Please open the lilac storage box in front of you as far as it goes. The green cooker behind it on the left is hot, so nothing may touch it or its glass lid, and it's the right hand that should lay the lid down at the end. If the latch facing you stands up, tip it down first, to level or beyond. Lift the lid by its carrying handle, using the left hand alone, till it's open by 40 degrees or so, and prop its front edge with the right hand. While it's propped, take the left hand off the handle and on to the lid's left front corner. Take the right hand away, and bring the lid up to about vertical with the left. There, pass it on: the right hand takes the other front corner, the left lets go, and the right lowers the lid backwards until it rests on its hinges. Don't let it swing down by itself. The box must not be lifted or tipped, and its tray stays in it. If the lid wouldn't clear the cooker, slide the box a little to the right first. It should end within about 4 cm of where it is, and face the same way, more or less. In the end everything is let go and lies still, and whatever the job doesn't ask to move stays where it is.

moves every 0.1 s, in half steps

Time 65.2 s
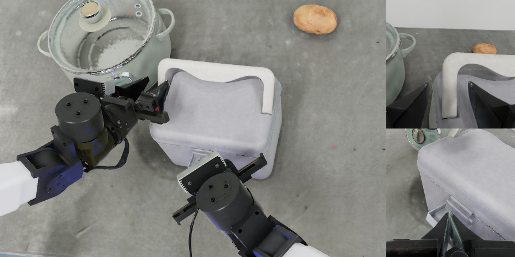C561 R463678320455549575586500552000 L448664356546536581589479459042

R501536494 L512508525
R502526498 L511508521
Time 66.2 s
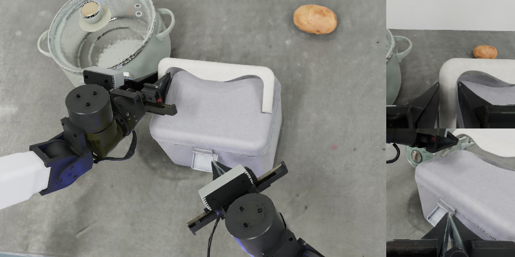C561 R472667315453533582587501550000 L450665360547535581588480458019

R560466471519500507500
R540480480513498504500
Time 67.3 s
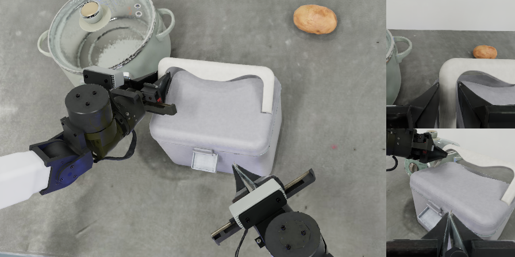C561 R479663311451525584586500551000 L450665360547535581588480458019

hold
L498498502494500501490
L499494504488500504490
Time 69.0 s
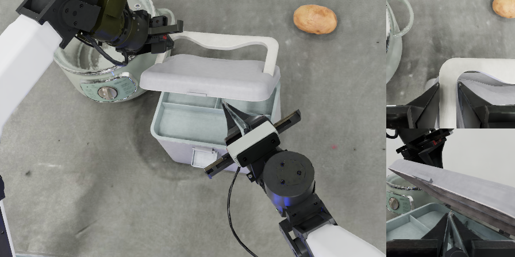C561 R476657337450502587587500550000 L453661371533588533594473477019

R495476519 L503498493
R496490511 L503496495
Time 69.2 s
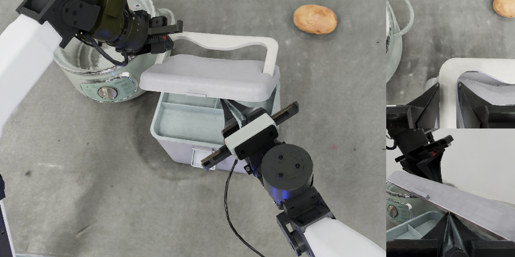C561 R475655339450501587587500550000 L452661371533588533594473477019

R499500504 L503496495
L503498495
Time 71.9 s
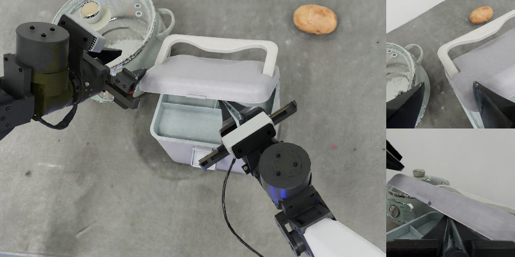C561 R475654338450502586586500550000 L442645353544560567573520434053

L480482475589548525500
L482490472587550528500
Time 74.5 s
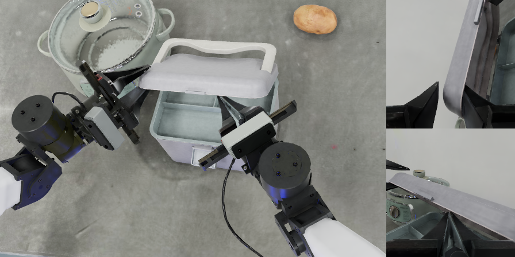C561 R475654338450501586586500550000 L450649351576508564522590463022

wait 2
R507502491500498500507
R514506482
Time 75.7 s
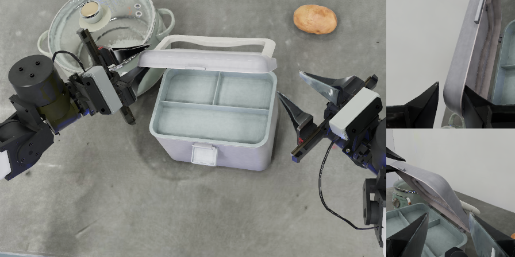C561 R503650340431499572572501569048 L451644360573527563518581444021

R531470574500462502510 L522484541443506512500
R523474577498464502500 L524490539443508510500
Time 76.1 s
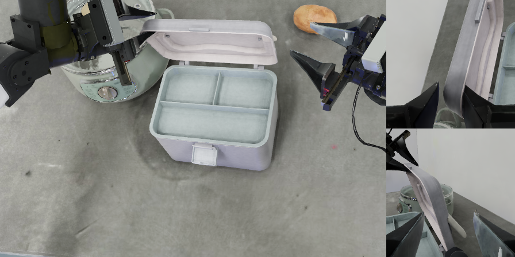C561 R508645355418497557557501582054 L454641371568552551514559421021

R504492540496484503500 L523504521453510507500
R502494526498488500500 L524508515456510504500
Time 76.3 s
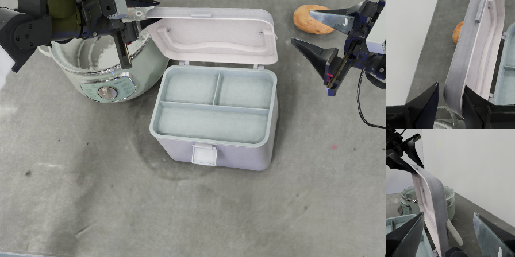C561 R509644359416497554554501584054 L455642376566560544513549414021

R499500510496494501500 L523512505464512503500
R501504504 L522512497470512500500
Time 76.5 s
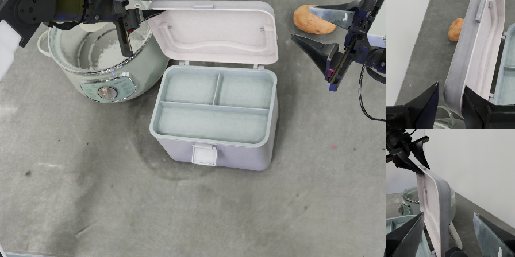C561 R509644360415497553553501585054 L455642379565565539513542410021

R500504500 L520510487478512499500
R500504500 L519510481481512497500
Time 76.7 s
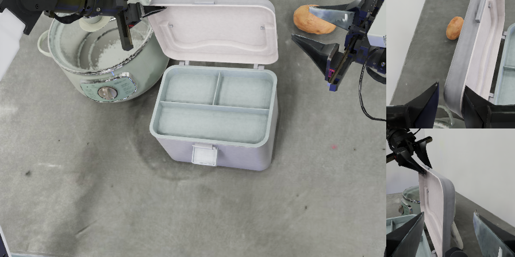C561 R509644360415497553553502585054 L456642381564567537512538408021

L519508477487512496500
L519506475489512496500
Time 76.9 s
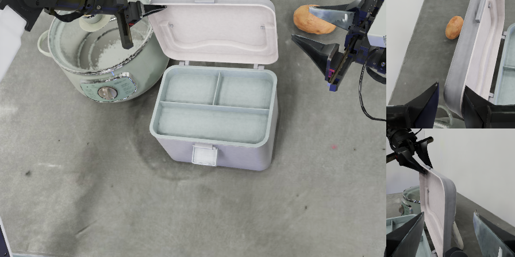C561 R509644360415497552552502585054 L456642381564568536512537408021

L519506475491512495500
L519506475491512495500
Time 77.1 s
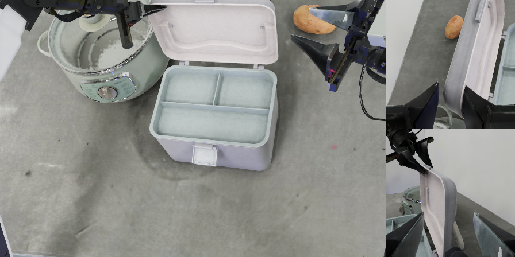C561 R509644360415497552552502585054 L456642381564568536512537408021

L519506475491512495500
L519504475491510495500
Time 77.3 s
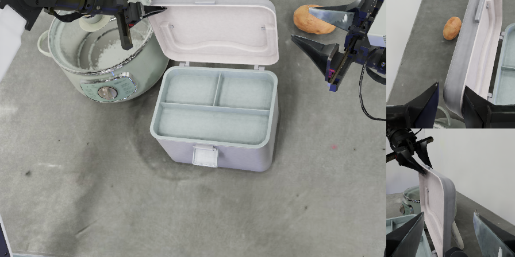C561 R509644360415497552552503585054 L456642380565568533511535407021

L515504482493508495500
L510502488497506496500
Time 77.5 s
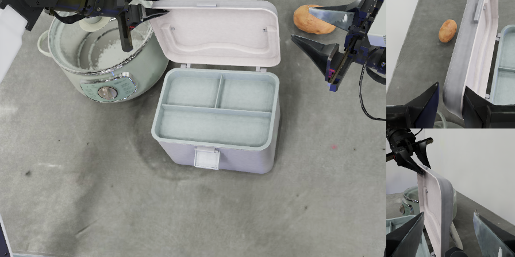C561 R509644360415497552552503585054 L457643378567568531509533406021

L507500495
L504500499
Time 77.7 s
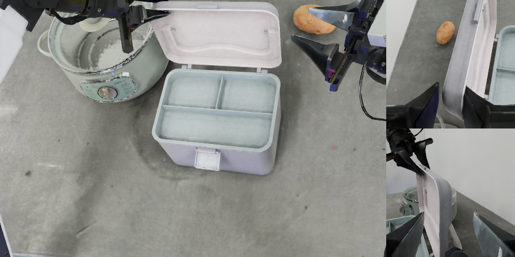C561 R509644360415497552552503585054 L457643378567568530509533406021

hold
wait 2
R491500505
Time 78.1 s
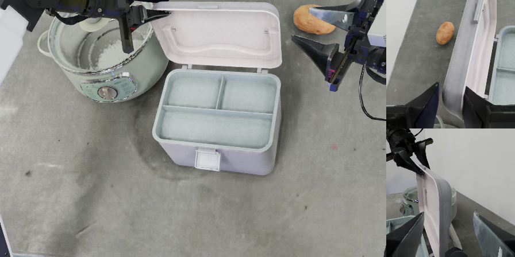C561 R509644360415497552552503585054 L458643378567568530508533406021

R481500511500498500500
R461500524500496500500
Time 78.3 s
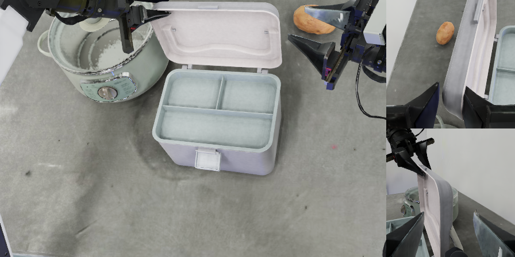C561 R506644361414497551551503586054 L458643378567568530508533406021

R446500534500496500500
R444500534
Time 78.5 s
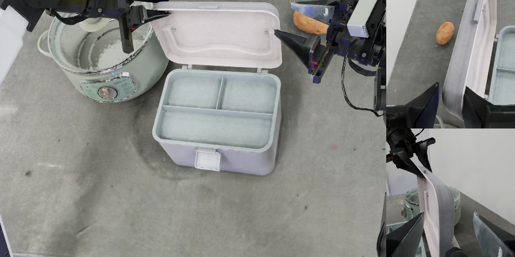C561 R501644364413497549549504587054 L458643378567568530508533406021

R452500529
R469500521502502500465
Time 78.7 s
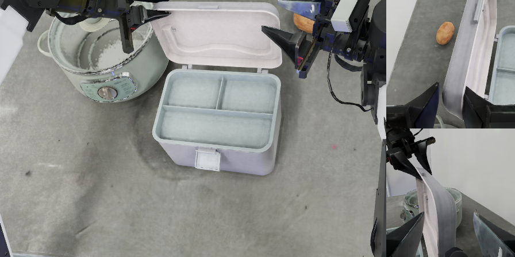C561 R497644367413498549549504587047 L458643378567568530508533406021

R480500515502502500465
R493500509502502500477
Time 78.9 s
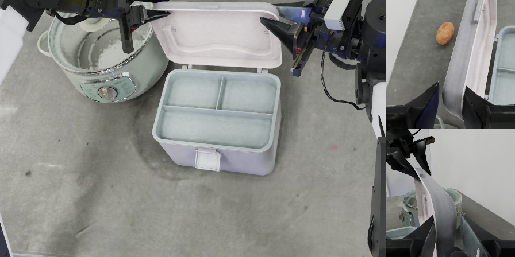C561 R495644367413497549549504587022 L458643378567568530509533406021

R497498505502502500495
R499498504
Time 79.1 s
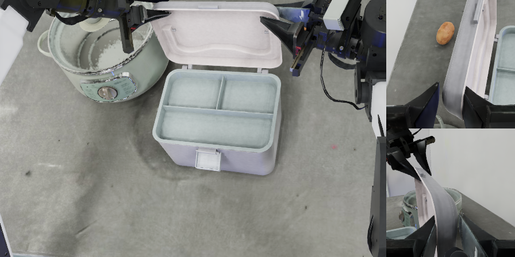C561 R495644368413497549549504587021 L458643378567568530509533406021

R499498504
R499498504
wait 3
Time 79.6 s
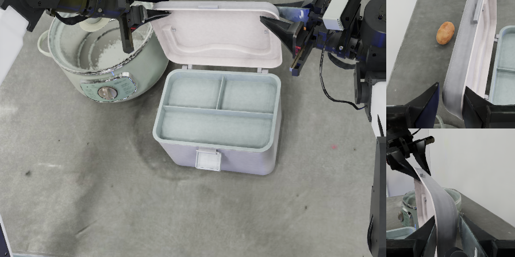C561 R495644368413497549549503587021 L458643378567568530509533406021

hold
hold
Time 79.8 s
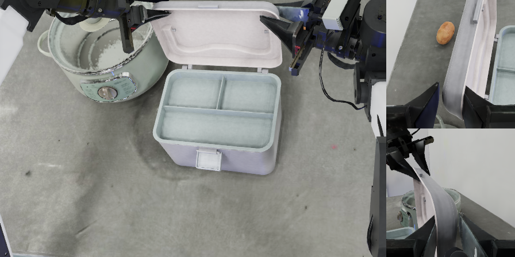C561 R495644368413497550550503587021 L458643378567568530509533406021

hold
hold
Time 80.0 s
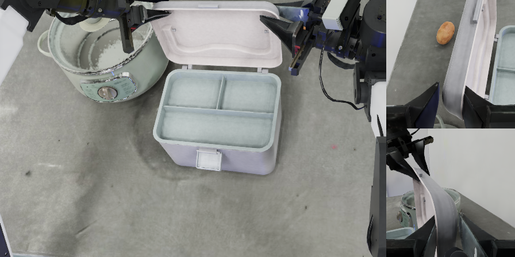C561 R495644368413497550550503587021 L458643378567568530509533406021

R500498498500500500495 L500500500500500500539
R500500498500500500495 L500498498500500500539
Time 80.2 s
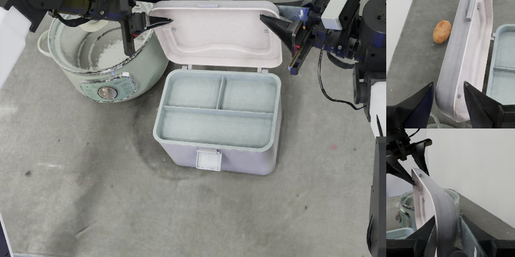C561 R495644369414497551551503586020 L458645376567569527507530405042

R499500496500498500495 L492484501504498499527
R499498494500496500507 L481468507508496497508
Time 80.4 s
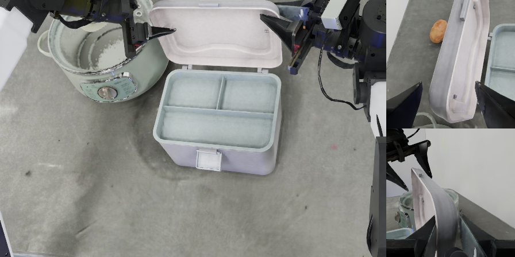C561 R495644369414497551551503586020 L458645376567569527507530405058

R499500496 L465458495508496497500
R499500496 L451452483508496497500
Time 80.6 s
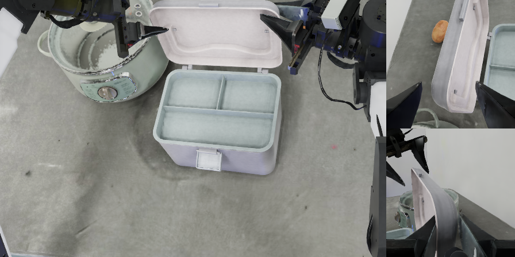C561 R495644369414497551551503586020 L455642374567569528508531405059

R500500502494498501500 L442448462516498496500
R503502510488498504500 L440450450523498495500
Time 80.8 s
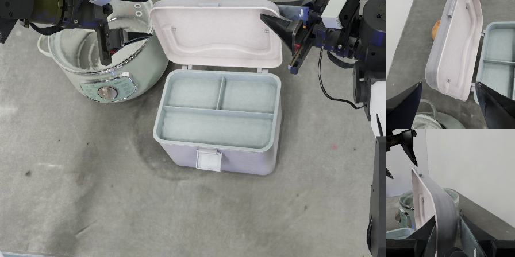C561 R495644369414498551551505586020 L449639369567568530508534406059

R508508529473498510500 L452458448529498494500
R512514543462498514500 L461468453533498491500
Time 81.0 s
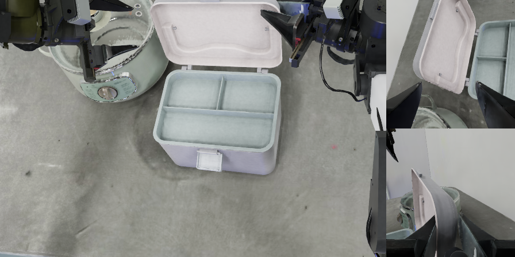C561 R496645372413499550549513586020 L445636362569564534508541409059

R518526556448502518500 L474480472527496494500
R523536561440504519500 L484480486523496495500
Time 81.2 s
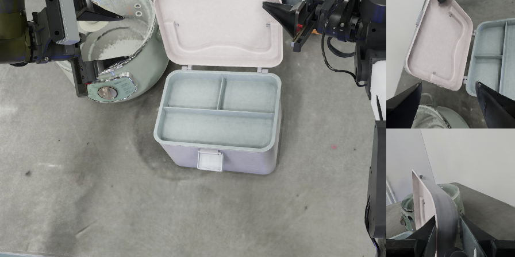C561 R497647377413503549548529583020 L443635358570560538509546412059

R525546561436506519500 L492482501516496498500
R525554559434506520500 L493484507510496499500
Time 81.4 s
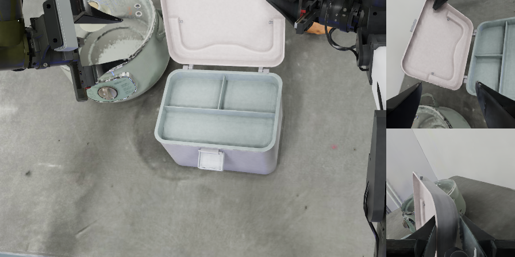C561 R499651383413507549546547575020 L443635357570559540509548413059

R524562553434508520500 L494486511508496499500
R523568547434508520500 L496486511506496499500
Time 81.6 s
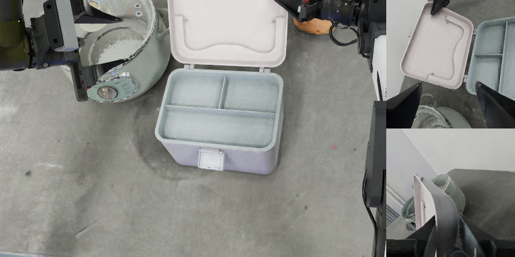C561 R500656388413511549544564563020 L443635357570559540508549413059

R518574540434510520500 L496484511506496499500
R515580534434510518500 L493484509506496499500
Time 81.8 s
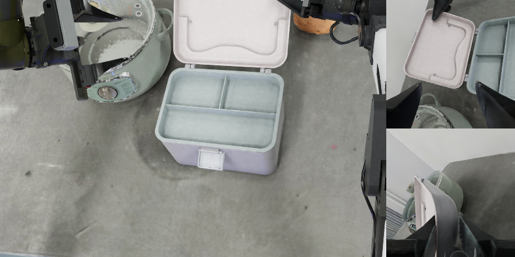C561 R501662392414516548541578548020 L443634358570559541509549414059

R512582525436510516500 L495488507506496497500
R509584519436508516500 L497492507
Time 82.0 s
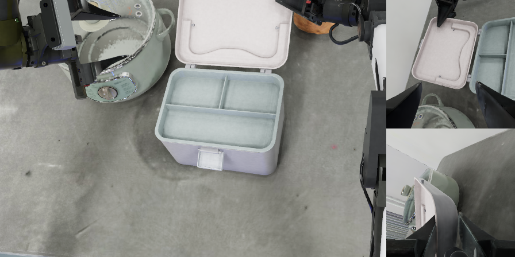C561 R502669394414521547538587531020 L443633358570557542510551415059

R506580511442508515500 L497498505
R505576505445508512500
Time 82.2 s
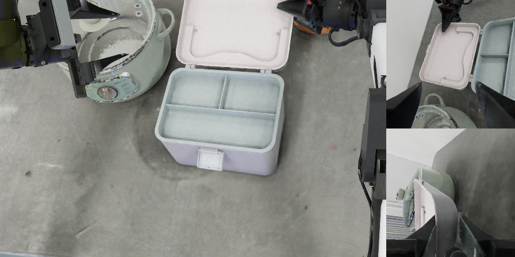C561 R502676395414525545534593513020 L442633359570557543510552415059

R504564499455508509500
R503556495458506506500
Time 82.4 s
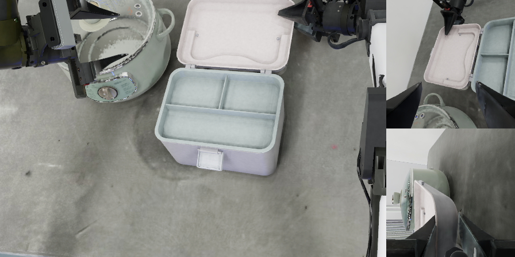C561 R503681395414528542531595500020 L442633359570557543510551415059

R501544496468504505500
R501540494474504504500
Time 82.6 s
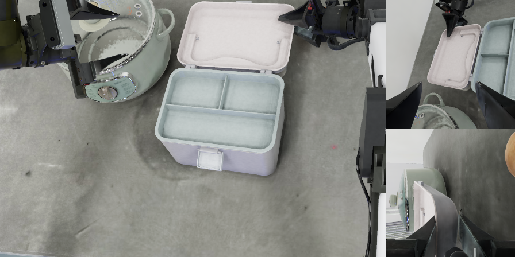C561 R502684394414531540529595490020 L442633359570557543510551415059

R501528496482504503500
R502522498488502502500
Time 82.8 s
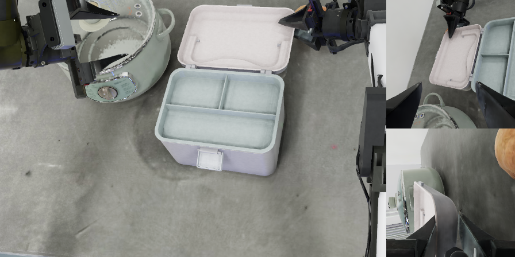C561 R502686394414532540528595486020 L442633359570557543511551415059

R502516500492502499500
R502510500
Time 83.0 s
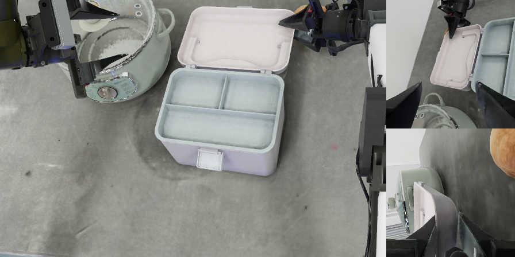C561 R502686393414532539528595484020 L442633359570557543511551415059

R502508500
R502508502
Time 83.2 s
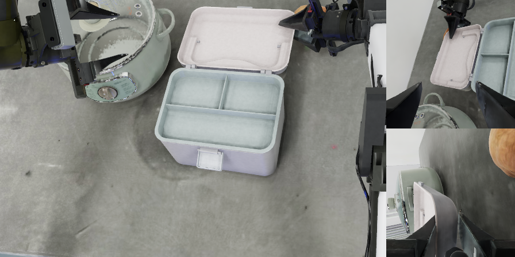C561 R502686393414532539528595483020 L442633359570557543511551415059

R502508502
R502506502
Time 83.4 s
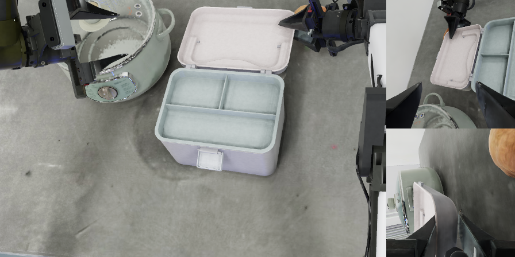C561 R502686393414532539528595483020 L442633359570557543511551415059

R502506502
R502506502
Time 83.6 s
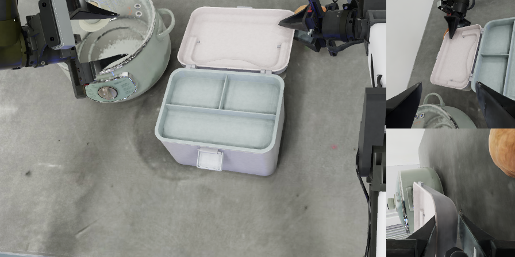C561 R502687393414533539528594483020 L442633359570557543511551415059

R502506502
R502506502
R502504502
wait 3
R500502500500500500540
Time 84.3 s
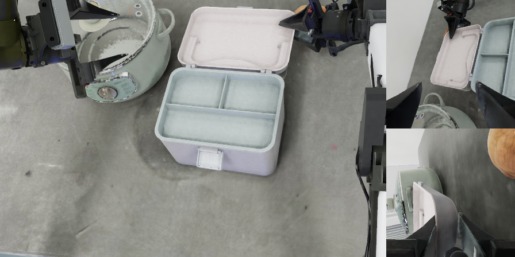C561 R503687394414533540529594483025 L442633359570557543511551415059

R502502500500500500540
R505496495500498502529
